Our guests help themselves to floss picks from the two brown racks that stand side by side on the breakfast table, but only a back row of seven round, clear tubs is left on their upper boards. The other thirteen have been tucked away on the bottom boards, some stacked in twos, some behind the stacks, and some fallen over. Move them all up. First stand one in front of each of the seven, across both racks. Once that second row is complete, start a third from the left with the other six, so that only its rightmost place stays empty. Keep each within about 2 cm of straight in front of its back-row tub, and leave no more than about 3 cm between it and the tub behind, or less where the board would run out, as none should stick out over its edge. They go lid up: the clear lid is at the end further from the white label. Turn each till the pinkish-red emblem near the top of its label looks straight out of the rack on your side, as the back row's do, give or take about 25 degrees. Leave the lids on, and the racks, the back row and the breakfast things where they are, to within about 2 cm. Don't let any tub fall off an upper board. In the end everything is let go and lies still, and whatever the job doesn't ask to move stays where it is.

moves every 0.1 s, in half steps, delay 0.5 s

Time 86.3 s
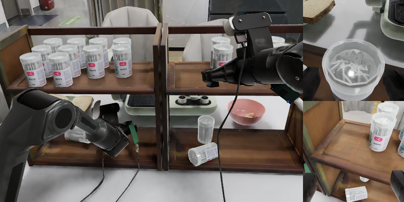C531 R535564388474544586596500529083 L457637441479543588597500523061

L500500498
hold
L500482494504502500490
L501464488508504500490
L503442456516514499490
L508420427526524500490
L511424389524538499490
L522434362522550497490
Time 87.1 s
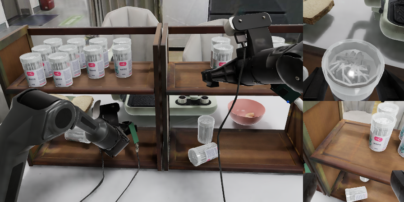C531 R535564388474544586596500529083 L458637441480543588598500522049

L519440351503556490490
L513442349489558485490
L499436358481550485490
L486436365477540485490
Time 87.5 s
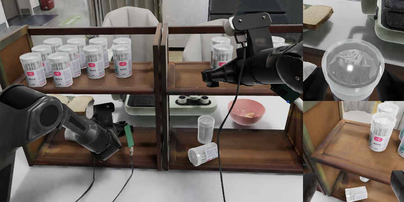C531 R535564388474544586596500529083 L457630433488538592599498514049

L476422393477524491490
L469412420478512495490
L467392458480498505490
L471372488482486507490
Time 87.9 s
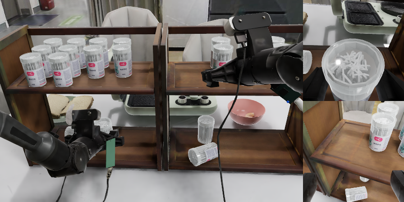C531 R535564388474544586596500529083 L460618408521537590598491481049

L477352517491472511490
L482340535499462514490
L504364570509462513490
L520400601513462513490
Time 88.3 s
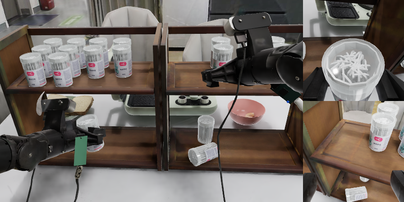C531 R535564388474544586596500529083 L456602389536544582593484468049

L529470622507466514490
L532522630501468514490
L520550607495476512490
L511558581493482512490
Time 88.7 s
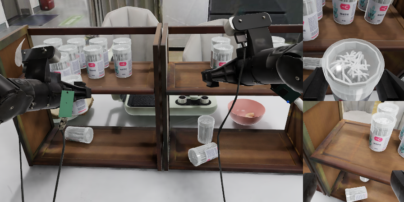C531 R535564388474544586596500529083 L450573391520546587598489483049

L503542548495490510490
L500524526496494508490
L499512514498496506490
L501508512498498506490
